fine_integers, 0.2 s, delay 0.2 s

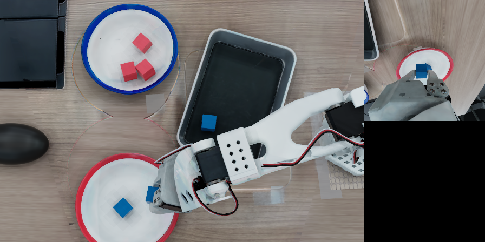R 268 98 70, 39 13 -91, 13 97 19, 19. Camera 234 124 666, 0 -21 -98, -100 -2 0
26806,9761,6951,2382,27355,2271,1878

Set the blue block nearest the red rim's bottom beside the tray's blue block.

23126,6225,7070,1195,27313,1658,596
